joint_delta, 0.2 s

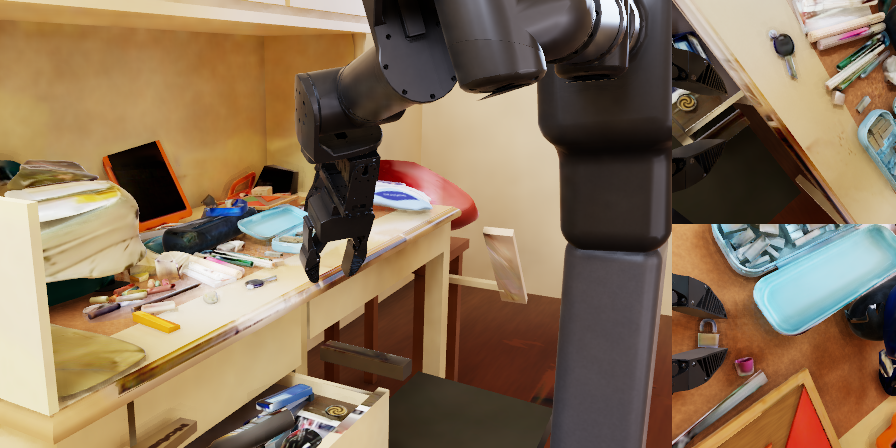R joints 84 -157 -49 -50 -77 19 43, 639 -182 193, 20 41 -89, 90 -44 0, 30. L joints -90 90 -104 -133 85 47 5, 351 258 216, 34 -37 -86, -64 -76 7, 47. Camera -146 1137 528, 47 -85 -23, -88 -48 0

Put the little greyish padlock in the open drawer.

R484508502480500513501470 L500500500500500500500501
